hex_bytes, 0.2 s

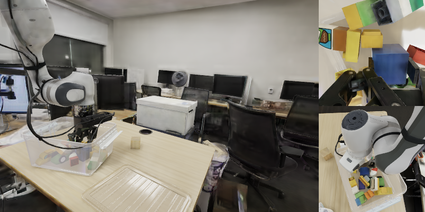R -317 383 638, -1 100 -1, -46 -1 -89, 51. Camera 433, 2 24 97, 100 -7 0

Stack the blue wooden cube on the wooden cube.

80080180480E8077F6DEB
